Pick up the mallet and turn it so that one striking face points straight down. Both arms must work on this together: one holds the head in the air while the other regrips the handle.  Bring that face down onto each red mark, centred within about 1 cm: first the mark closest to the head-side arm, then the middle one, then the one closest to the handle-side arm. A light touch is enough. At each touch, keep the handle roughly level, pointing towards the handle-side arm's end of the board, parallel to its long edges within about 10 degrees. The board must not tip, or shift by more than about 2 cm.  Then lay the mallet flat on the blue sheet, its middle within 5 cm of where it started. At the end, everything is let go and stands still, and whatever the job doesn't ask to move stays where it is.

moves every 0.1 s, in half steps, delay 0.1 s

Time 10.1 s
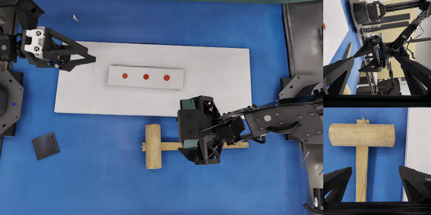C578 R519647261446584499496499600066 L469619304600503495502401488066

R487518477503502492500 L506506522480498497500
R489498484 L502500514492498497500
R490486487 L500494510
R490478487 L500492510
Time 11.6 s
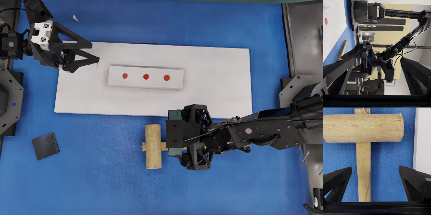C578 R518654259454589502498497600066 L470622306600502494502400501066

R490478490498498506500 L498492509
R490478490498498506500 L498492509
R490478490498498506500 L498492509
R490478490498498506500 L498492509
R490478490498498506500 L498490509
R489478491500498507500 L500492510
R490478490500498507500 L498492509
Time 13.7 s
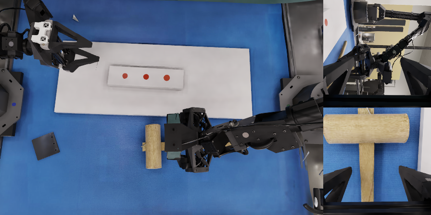C578 R518656257454589502498496600066 L470621306600502495502400501066

R486488479498498509500 L501492506
R487488480498496506500 L501492506
R489488481498496506494 L499494504
R486490482497498508494 L499492504
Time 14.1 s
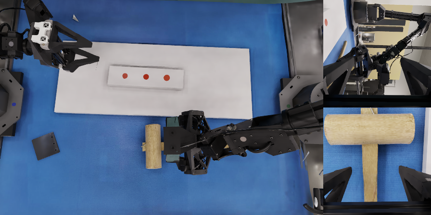C578 R517658256453588502498496600065 L470621306600502495502400501066

R487488480497496508500 L499494504
R489490481497496508500 L499492504
R488490483498498506500 L499492504
R489492484498498506500 L501492506
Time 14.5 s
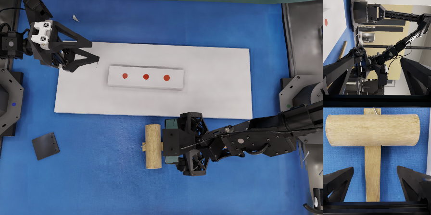C578 R517660255453588502498497600061 L470621306600502495502400501066

R489490484500498507500 L499494504
R488492483498498509500 L501492506
R489490484498496506500 L499494504
R491492485498496506494 L499492504
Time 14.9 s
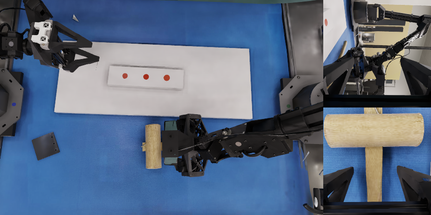C578 R516662255452588502498497600061 L470621306600502495502400501066

R493494487498498506494 L501492506
R493492487498498506500 L499492504
R494494488499496504500 L499492504
R497496488499496504500 L500492507
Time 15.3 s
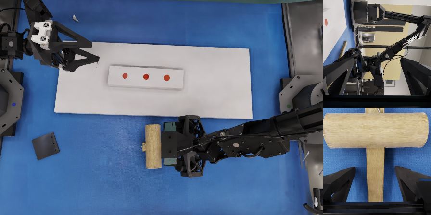C578 R516664254452588502498497600055 L470621306600502495502400501066

R497496488 L499492504
R496496489 L499494504
R497500490 L499494504
R500500500500500500500 L499492504
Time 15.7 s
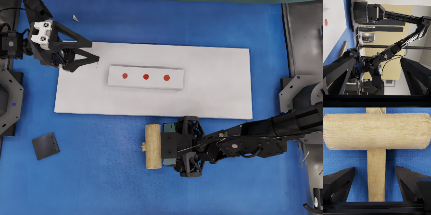C578 R515665254451587501497497600055 L470621306600502495502400501066

R500500500 L501492506
R502498501 L501492506
R501494498 L499494504
R501492498 L499494504
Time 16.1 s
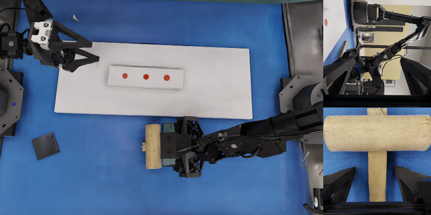C578 R514665254451587501497498600055 L470621306600502495502400501066

R503492500 L499494504
R502490501 L498494506
R502488501 L499494504
R500486500 L499494504
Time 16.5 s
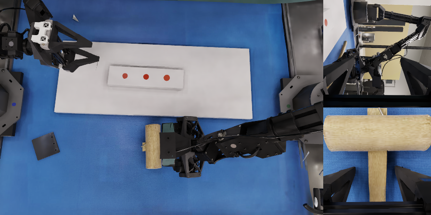C578 R514665254451587501497498600055 L470621306600502495502400501066

R500484500 L499494504
R500484500 L499494504
R498482499 L499494504
R499484502 L499494504
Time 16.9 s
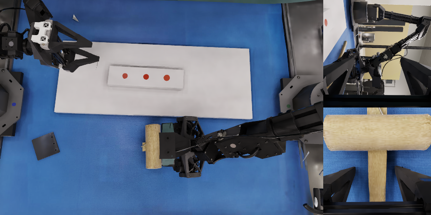C578 R515665254452588501497497600055 L470621306600502495502400501066

R498474499499500504460 L499494504
R498464499499500504460 L499494504
R498466499499500504460 L500494503
R495468496498500506478 L500494503
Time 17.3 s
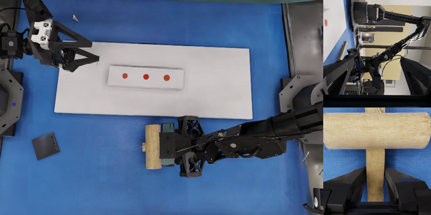C578 R515665254453588502498496600020 L470621307600502495502400501066

R492452497498500506481 L500494503
R492440497497500508481 L500494503
R482402507498500509481 L500494503
R472368514497500510490 L500494503
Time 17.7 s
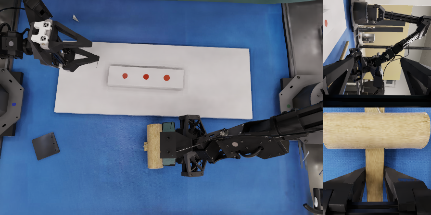C578 R517662255455589503497495600019 L470621307600502495502400501066

R455348539494504511490 L500494503
R446346560493506512490
R437358585493508512490
R434368598495510514490
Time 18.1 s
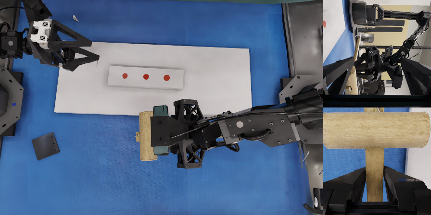C578 R511645262455589503497495600019 L470621307600501495501400500066

R437386611496510512490
R441396619496508512490
R450410628496508512490
R456428635497506510490
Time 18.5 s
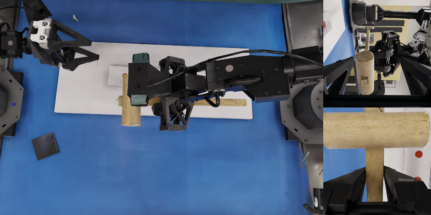C578 R502632282455589503500496600019 L470620307600501495501400500066

R469444622497506510490
R479452610498504509490
R485456572500502510490
R487460546500502510490
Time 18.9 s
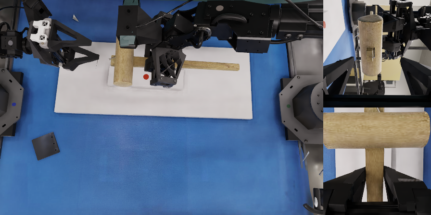C578 R498628304455589503503498600019 L470620307600501495501400500066

R488460519500500510490
R489462504500500510490
R490462500500500510490
R490462503501500511490
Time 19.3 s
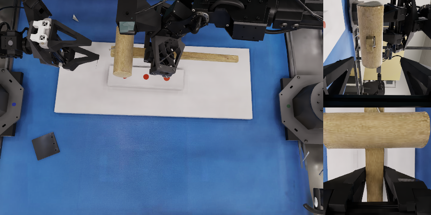C578 R498628307455589503503499600019 L470620307600501495501400500066

R492462501503500510490
R492462501503500510490
R492462501503500510490
R492462501501500508490
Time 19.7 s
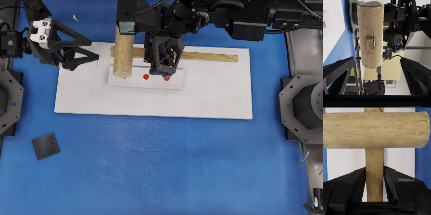C578 R498628307455589503503498600019 L470620307600501495501400500066

R492460501500500510490
R493464500501502508490
R492462501501502511490
R492462501503500510490
R492460501501500511490
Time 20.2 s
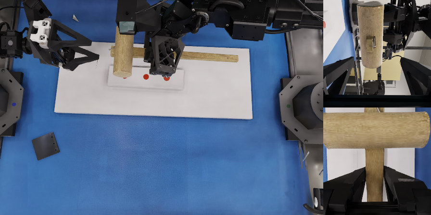C578 R498628307455589503503498600019 L470620307600501495501400500066

R492460501501500511490
R492460501501500508490
R492462501501502508490
R492462501503500510490
R492462501501500511490
R492462501501500511490
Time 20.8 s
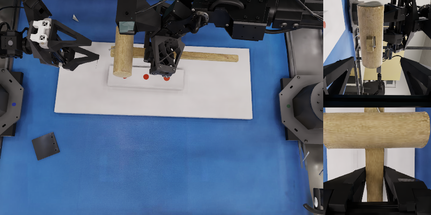C578 R498628307455589503503498600019 L470620307600501495501400500066

R492462501501500508490
R494464501501502508490
R494464501501502508490
R492462501503500510490
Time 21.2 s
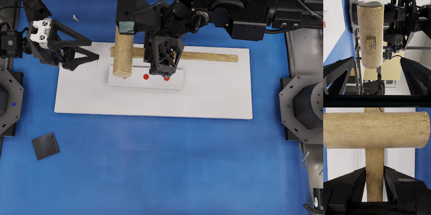C578 R498628307455589503503498600019 L470620307600501495501400500066

R492462501503500510490
R492462501501500511490
R492462501501500511490 L509504502
R493462500500502510490 L516504502
R494464501501502508490 L539510502500500503500
R494464501501500508490 L558516500
R494464501501500508490 L571516497499502504500
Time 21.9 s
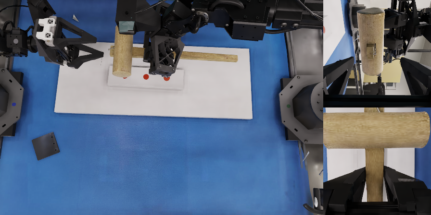C578 R498628307454589503503498600019 L474621309600501497501400499066

R493464500501500508490 L574516496498500506500
R493462500501500508490 L566510496
R492462501503500510490 L558508494
R492460501501500511490 L541506496
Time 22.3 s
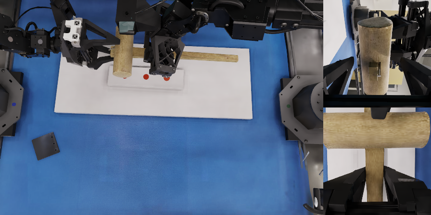C578 R498628307455589503503498600019 L486623309600503497503400500066

R492462501501502511490 L528506496
R492462501500502510490 L515504494502502501460
R494464501501500508490 L508504493502502501460
R494464501501500508490 L505504491500502503460
